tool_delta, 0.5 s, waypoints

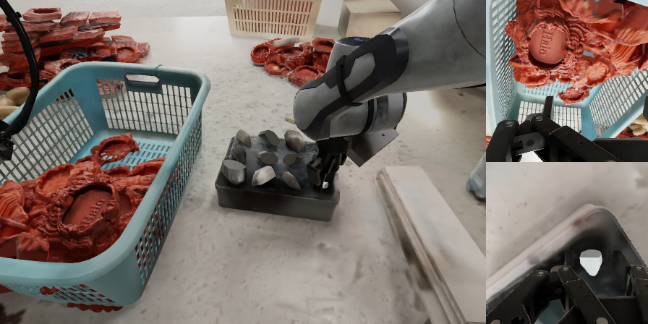R 194 572 573, 0 100 0, -73 0 -68, 44. L -348 282 330, -3 88 47, -100 0 -7, 88. Camera 672, 0 66 75, 100 0 0

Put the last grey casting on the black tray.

R517496406500500502499
